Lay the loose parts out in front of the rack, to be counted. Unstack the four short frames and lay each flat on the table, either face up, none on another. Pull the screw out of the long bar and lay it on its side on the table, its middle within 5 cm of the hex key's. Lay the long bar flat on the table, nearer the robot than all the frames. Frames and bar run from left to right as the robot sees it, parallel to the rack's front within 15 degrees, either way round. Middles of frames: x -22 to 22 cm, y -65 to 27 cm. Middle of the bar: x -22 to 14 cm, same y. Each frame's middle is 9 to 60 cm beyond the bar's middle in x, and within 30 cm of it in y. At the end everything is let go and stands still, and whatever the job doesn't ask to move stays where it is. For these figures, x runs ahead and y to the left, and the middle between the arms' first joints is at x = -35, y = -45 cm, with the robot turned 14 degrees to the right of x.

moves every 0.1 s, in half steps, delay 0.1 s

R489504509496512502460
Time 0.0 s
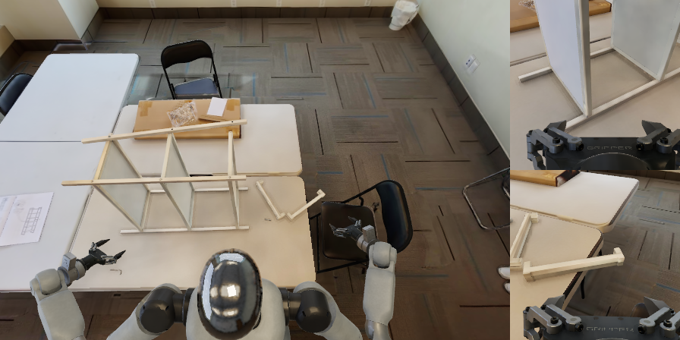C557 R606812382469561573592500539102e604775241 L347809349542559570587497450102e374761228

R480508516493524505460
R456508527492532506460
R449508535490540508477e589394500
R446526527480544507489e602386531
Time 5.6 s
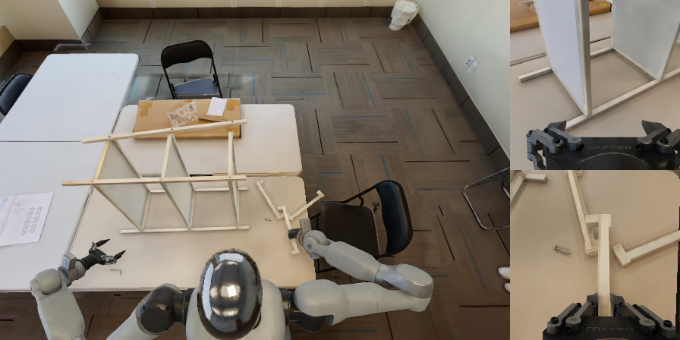C557 R548829373478585548595508529017e631731288 L347809349542559570587497450102e374761228

R452506440499448499490
R449508446499448499490
R442504460499448499490
R438504470500448497490
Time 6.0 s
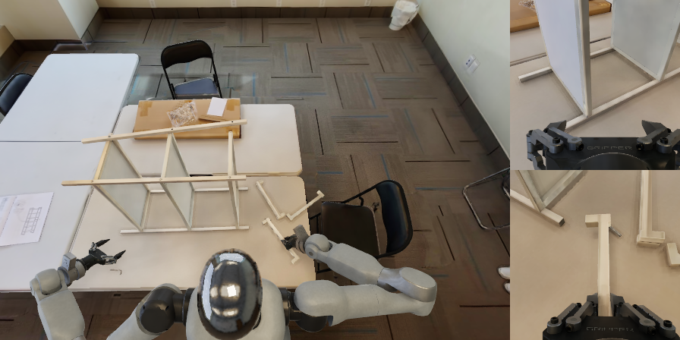C557 R535830360461586533574507567017e631730288 L347809349542559570587497450102e374761228

R430502490501448499490
R425504499500448500490
R417504522501450499490
R414506535501450499490
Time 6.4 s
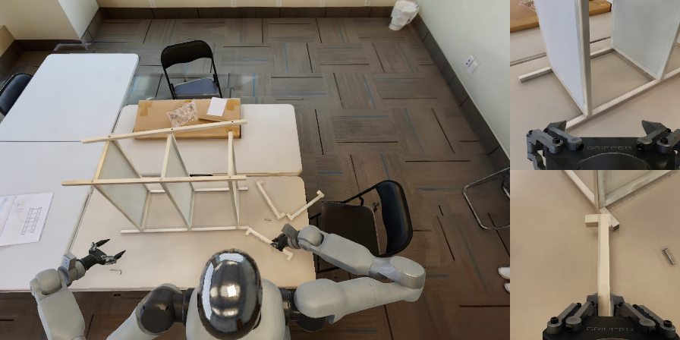C557 R520831359452586517543506590017e626736302 L347809349542559570587497450102e374761228

R403502550501450499490
R401504558501450499490
R408508557501454499490
R422514553500458497490
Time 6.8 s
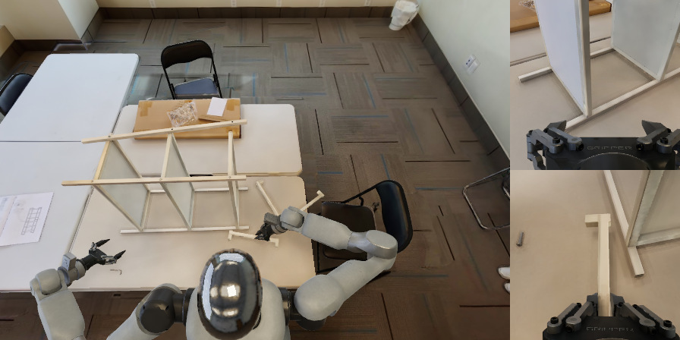C557 R502831367449586501511506599017e616740323 L347809349542559570587497450102e374761228

R455536535500476497490
R483556522501494499490
R504556501e484504515
R503540497e488498513
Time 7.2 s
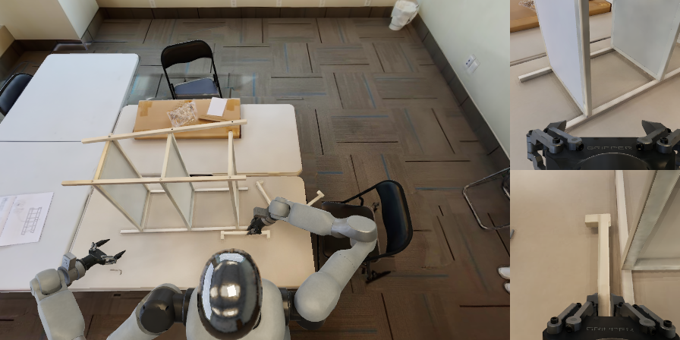C557 R493839373450587494496505600017e604742337 L347809349542559570587497450102e374761228

R503518503
R500506500
hold
hold
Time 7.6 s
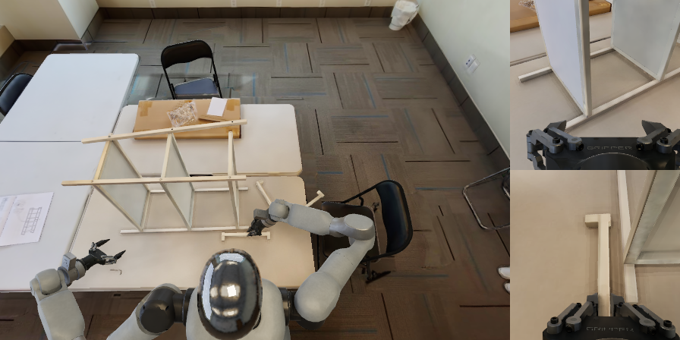C557 R493842373451587494496505600017e603741338 L347809349542559570587497450102e374761228

hold
R499500499500500500516
R500500500500500500516
R507472498500500500514
R513444501500500500505e517458496
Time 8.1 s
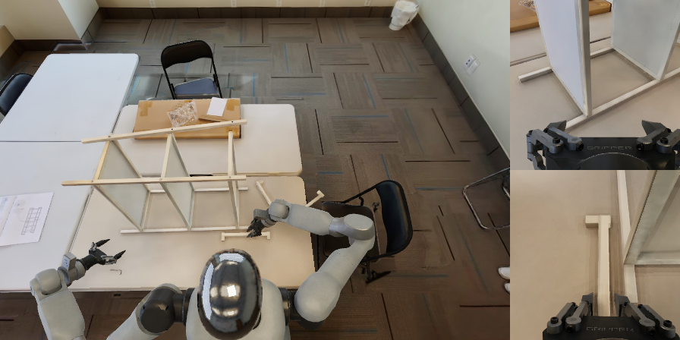C557 R493841372451587493496506600029e604741337 L347809349542559570587497450102e374761228

R532428516501516501519e540452474
R552432523503534500519
R562462524501546499513
R555484523503550500500
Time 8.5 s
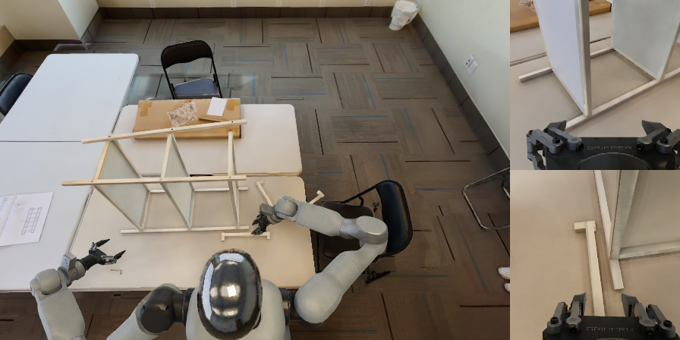C557 R501829376450587503514505599048e611734331 L347809349542559570587497450102e374761228

R556500519503552500500e539492449
R556502516501552499500e532480459
R559500521503550497500
R558500520503550500500
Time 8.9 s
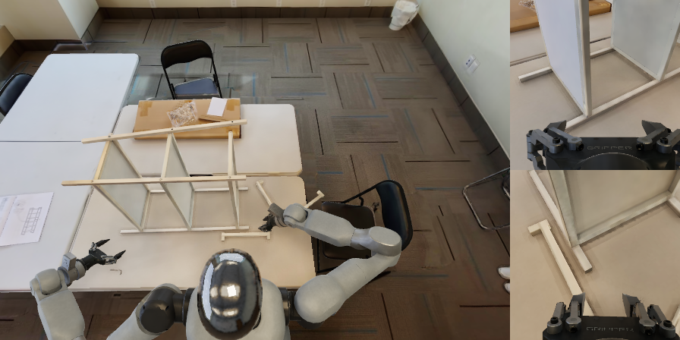C557 R512828382456587524551502586050e619733321 L347809349542559570587497450102e374761228

R558502520503552500500
R555502520503552500500e510496480
R552500520501550501500e505490491
R558500523501550499500
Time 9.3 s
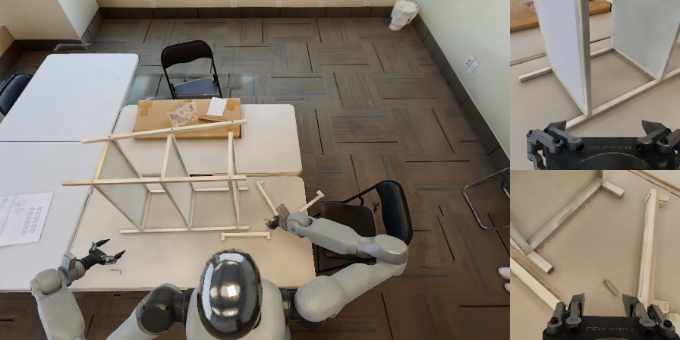C557 R526828388471586542583501556050e622735315 L347809349542559570587497450102e374761228

R556500524503552497500
R552502523503552500500
R548502522501550501500
R552502523503552500500
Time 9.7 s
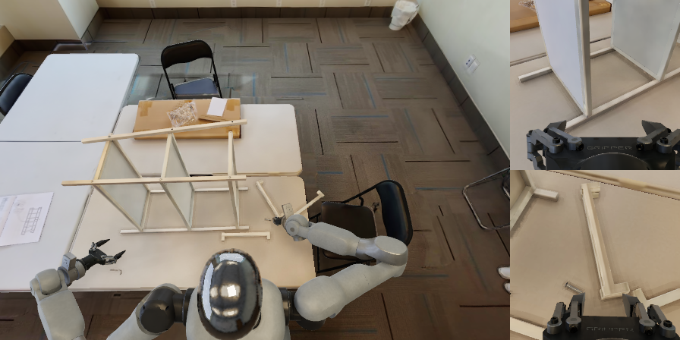C557 R538828394490585551598499520050e622737315 L347809349542559570587497450102e374761228

R552500526503552500500
R553502524503552500500
R555502529503552500500
R552504526503550500500
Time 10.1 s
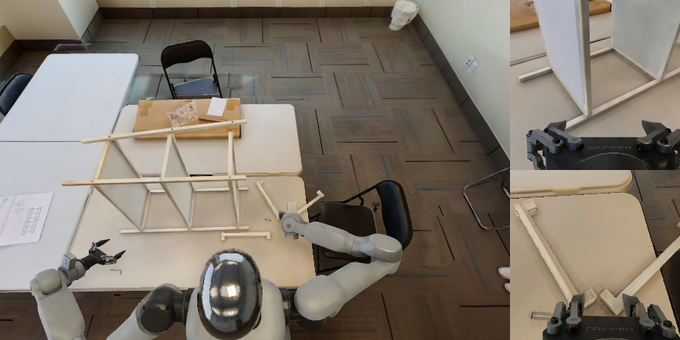C557 R550829399511584553598499481050e619741319 L347809349542559570587497450102e374761228

R555502529503552500500e476530524
R554502527501552499500e474528525
R555502529503552500500
R555502529503552500500
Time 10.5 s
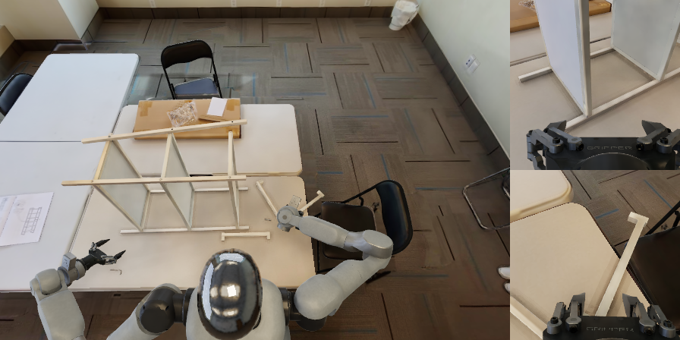C557 R561828404531583546584499446050e614745324 L347809349542559570587497450102e374761228

R551502525503546500500
R541502524503540500500
R532502516501530499500e482482532
R526502513501524499500e484468532
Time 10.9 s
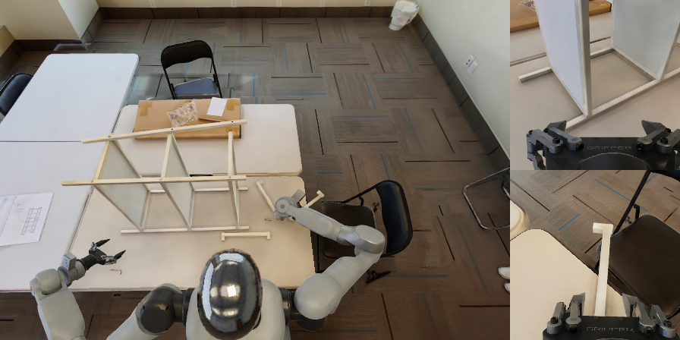C557 R569829407543583536564500423050e609746329 L347809349542559570587497450102e374761228

R519496512501512499500
R509498508
hold
hold
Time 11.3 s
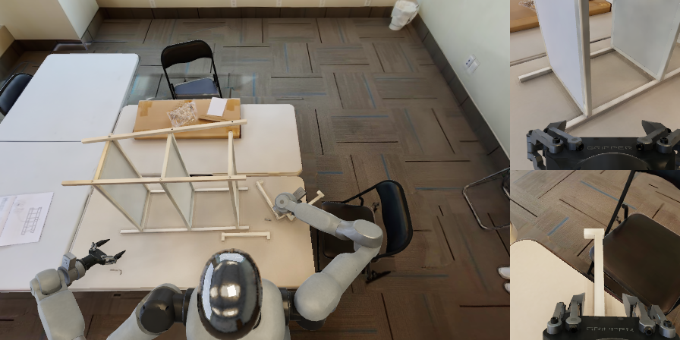C557 R571829409545582534560500420050e608743332 L347809349542559570587497450102e374761228

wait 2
R509520511500498500500
R519538523500496500500
R525554517
R522556512499498499500e490504508
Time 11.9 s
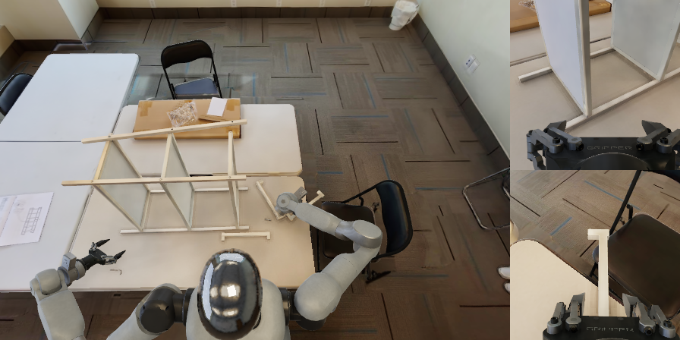C557 R574835413544582536562501421050e607744332 L347809349542559570587497450102e374761228

R513548506e491498510
R512534505
R504516504
R503508497
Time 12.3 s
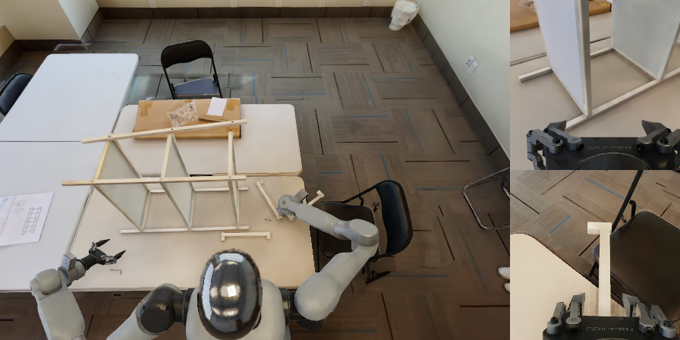C557 R576842414544582536563500422050e606745334 L347809349542559570587497450102e374761228

R501502499500502500460
R501502499500502500460e498480511
R501502499500500500461e498480511
R503496503501498499480
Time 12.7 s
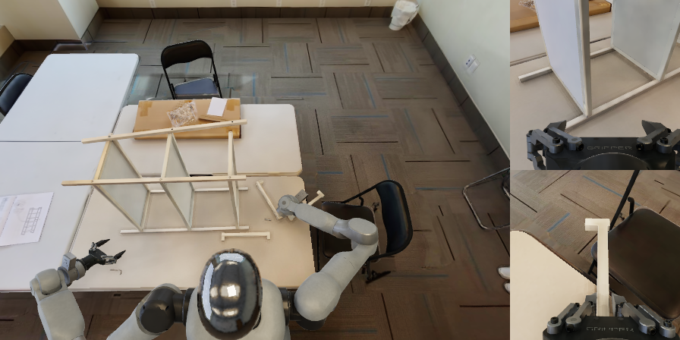C557 R576843414545582535562500422016e606744334 L347809349542559570587497450102e374761228

R501498501501500499485
R501498501500500500485
R500498500500500500485
hold
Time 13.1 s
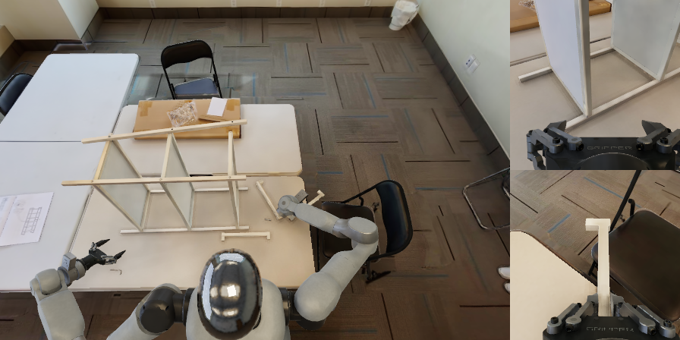C557 R576843414545582535562500422016e606742335 L347809349542559570587497450102e374761228

hold
R501470501
R500440500
R477434487501480501490
R452446470501458501490
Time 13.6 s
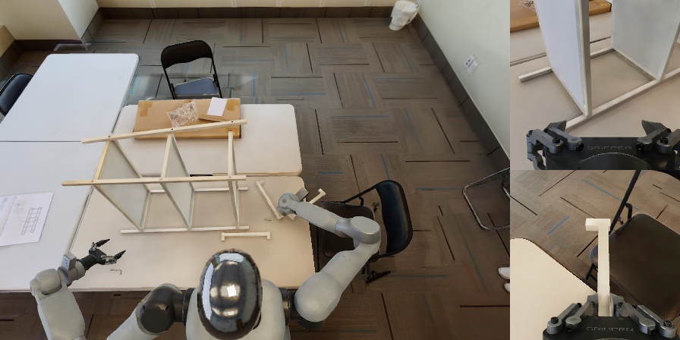C557 R574834413543582538566500425016e609739333 L347809349542559570587497450102e374761228

R440472448500448500490
R437486445500446500490
R438494441499446501490e535474459
R439494442499448501490
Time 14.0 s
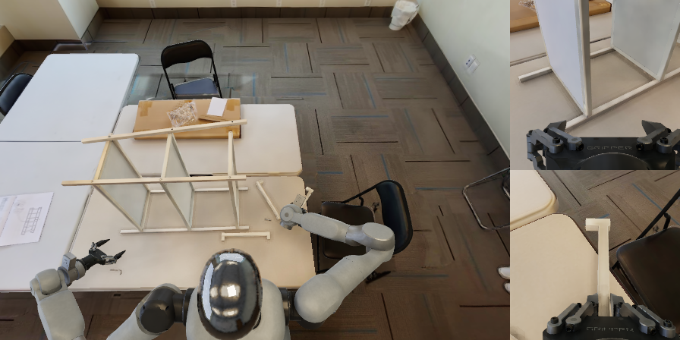C557 R562830403525582552590500456016e616734325 L347809349542559570587497450102e374761228

R441492443499448501490
R438492443499446501490
R441492443500448500490
R439494442500448500490
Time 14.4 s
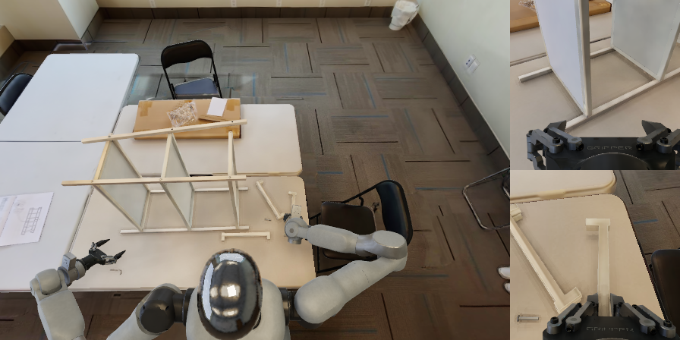C557 R551828394506582557599500489016e622730317 L347809349542559570587497450102e374761228

R441494443499448499490e523498451
R444492443499448499490e522500452
R442492445499448501490
R442494445499448501490
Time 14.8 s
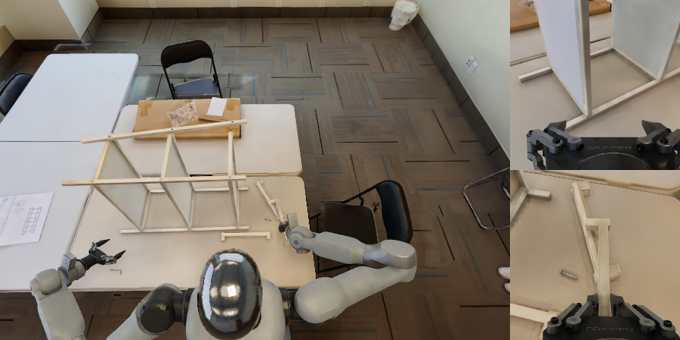C557 R538827383484582555596499529016e626729309 L347809349542559570587497450102e374761228

R444492446500450500490
R444492446500450500490
R442492447499448501490
R445492450500448500490
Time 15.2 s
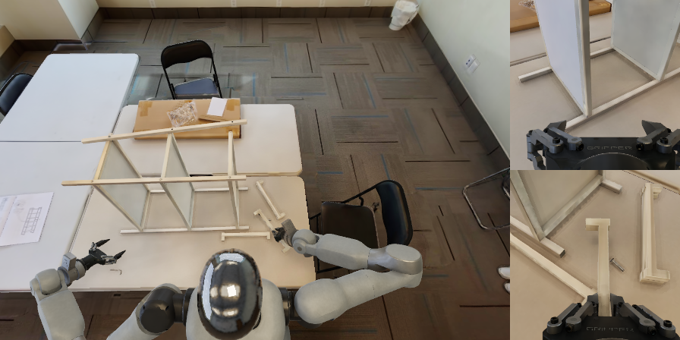C557 R524826370461582542574500567016e628726305 L347809349542559570587497450102e374761228

R447492451500450500490
R443494450500448500490
R439500460500448500490
R435506468499448499490
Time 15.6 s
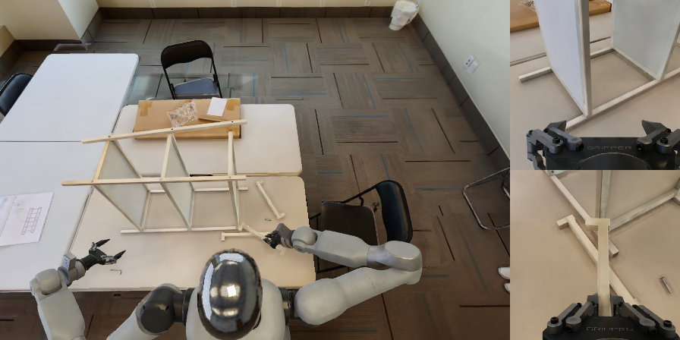C557 R511824360448582524543501590016e625725311 L347809349542559570587497450102e374761228

R426520484501448499490
R415528495503448500490
R418540504500454500490
R424546512500458500490
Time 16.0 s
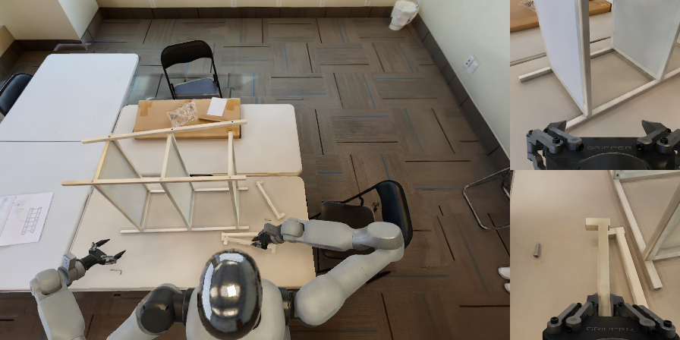C557 R495829357442582504507500600016e615726328 L347809349542559570587497450102e374761228

R457560512501476499490
R485566508500492497490
R501556499
R500538500
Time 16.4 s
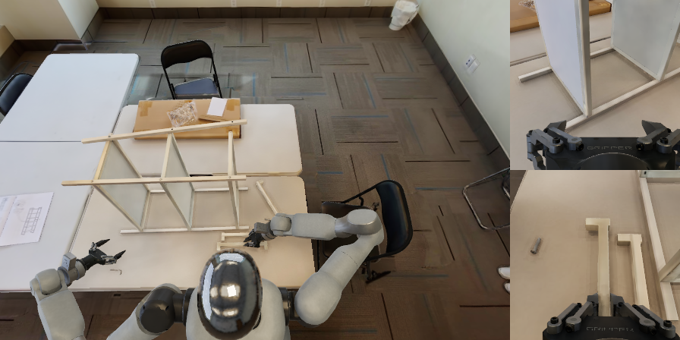C557 R489839358443582498496500600016e605729339 L347809349542559570587497450102e374761228

R499518501
R499506499
Re504508496
Re505508494
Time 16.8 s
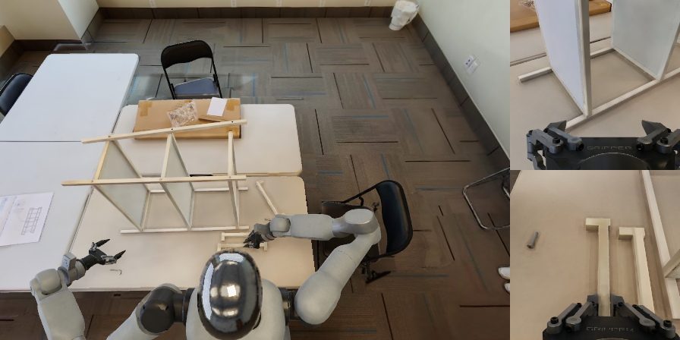C557 R489843359443582497496500600016e604731340 L347809349542559570587497450102e374761228

hold
hold
hold
R503500500500500500517
R503500500500500500517
